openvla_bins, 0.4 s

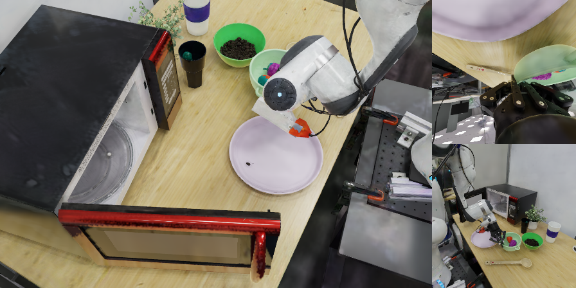R 234 -171 1168, 30 -21 93, -83 -54 15, 8. Camera 972, 0 -54 -84

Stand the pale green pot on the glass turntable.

128 127 128 128 128 129 0
